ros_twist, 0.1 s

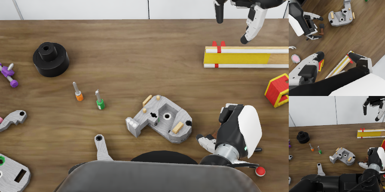R 527 -149 260, -18 23 -96, 78 62 0, 56, tips -5 102 187, -5 177 181, -14 122 115, -33 124 111, -52 127 109. L 398 -129 50, 56 39 -73, 54 -84 -5, 76, tips 9 92 185, 8 186 179, 17 123 114, 36 124 110, 55 127 108. Camera -5 -6 864, 52 5 -85, 0 -100 -6

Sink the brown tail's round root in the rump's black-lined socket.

right_twist: {linear: {x: 0.000, y: 0.000, z: 0.000}, angular: {x: 0.00, y: 0.00, z: 0.00}}
right_gripper: {position: 0.062}
right_thumb: {thumb_x: 0.000, thumb_y: 0.000, thumb_z: 0.000}
right_index: {index_x: 0.000, index_y: 0.000, index_z: 0.000}
right_middle: {middle_x: 0.000, middle_y: 0.000, middle_z: 0.000}
right_ring: {ring_x: 0.000, ring_y: 0.000, ring_z: 0.000}
right_little: {little_x: 0.000, little_y: 0.000, little_z: 0.000}
left_twist: {linear: {x: 0.007, y: -0.003, z: -0.005}, angular: {x: 0.02, y: -0.16, z: -0.02}}
left_gripper: {position: 0.084}
left_thumb: {thumb_x: 0.000, thumb_y: 0.000, thumb_z: 0.000}
left_index: {index_x: 0.000, index_y: 0.000, index_z: 0.000}
left_middle: {middle_x: 0.000, middle_y: 0.000, middle_z: 0.000}
left_ring: {ring_x: 0.000, ring_y: 0.000, ring_z: 0.000}
left_little: {little_x: 0.000, little_y: 0.000, little_z: 0.000}
